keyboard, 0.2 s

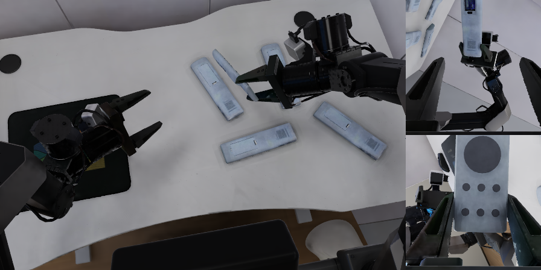R 91 616 309, -82 55 11, 51 81 -27, 49. L -105 619 261, 78 15 60, -19 -86 47, 75. Camera 778, 0 95 32, 100 0 0

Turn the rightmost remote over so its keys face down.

R> a19 r6 s15 k3 j5 x14
